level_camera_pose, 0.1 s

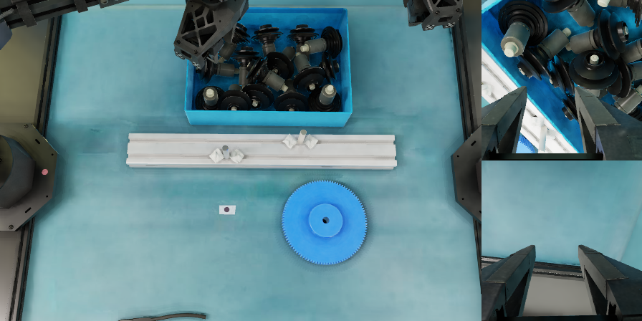R 268 625 432, -1 100 0, -12 0 99, 34. L -50 631 373, -1 100 0, 53 1 85, 34. Camera 801, -2 96 27, 100 2 0
R567656358499600500488500599034 L487658343499600500553501585034

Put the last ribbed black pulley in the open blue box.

L487657343499600500553501585034
